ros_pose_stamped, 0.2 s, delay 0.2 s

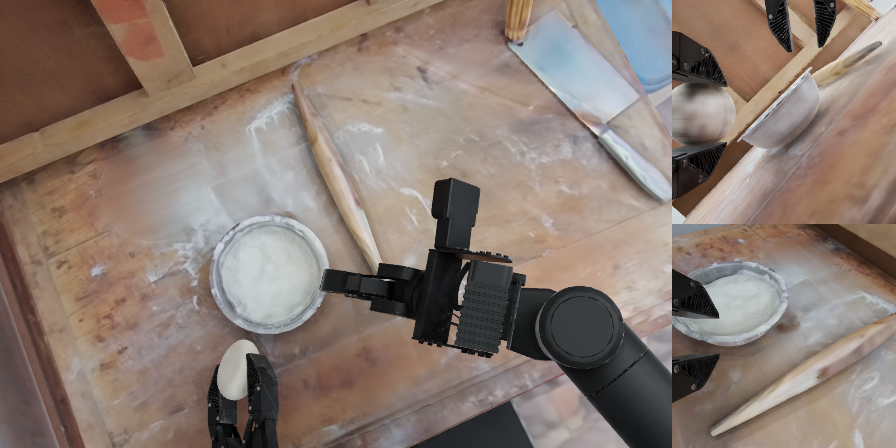R 328 -66 78, 42 45 -79, -40 -69 -60, 34. L 285 86 87, 93 -31 -19, 10 71 -70, 53. Camera 188 5 1090, 21 -9 -97, -39 -92 0
right_pose: {position: {x: 0.3283, y: -0.0657, z: 0.0777}, orientation: {x: -0.908, y: 0.266, z: -0.144, w: 0.289}}
right_gripper: {position: 0.0336}
left_pose: {position: {x: 0.2850, y: 0.0860, z: 0.0871}, orientation: {x: -0.178, y: 0.751, z: -0.337, w: 0.540}}
left_gripper: {position: 0.0532}

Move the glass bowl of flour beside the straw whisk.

right_pose: {position: {x: 0.3386, y: -0.0543, z: 0.0601}, orientation: {x: -0.908, y: 0.266, z: -0.145, w: 0.290}}
right_gripper: {position: 0.0321}
left_pose: {position: {x: 0.2849, y: 0.0861, z: 0.0869}, orientation: {x: -0.177, y: 0.751, z: -0.337, w: 0.540}}
left_gripper: {position: 0.0330}
